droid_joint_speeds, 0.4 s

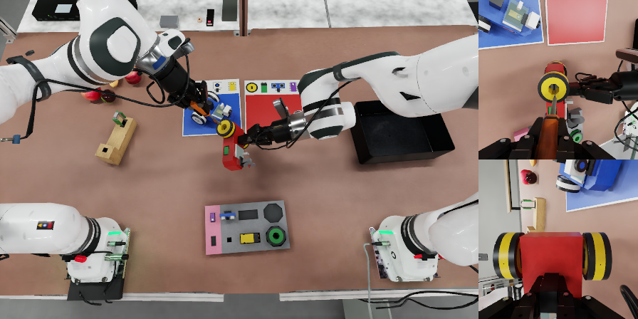R joints 21 17 28 -134 120 140 -66, 311 17 164, -2 90 -43, 1 -43 -90, 19. L joints -1 -15 -35 -133 -45 120 -7, 340 134 313, -18 -47 -87, -3 -88 48, 21. Camera -56 18 936, 36 1 -93, 0 -100 -2

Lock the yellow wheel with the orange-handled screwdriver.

[0.00, 0.00, 0.00, 0.00, 0.00, 0.00, 0.00, 1.00, 0.00, -0.01, 0.00, 0.00, 0.00, 0.00, 0.00, 1.00]
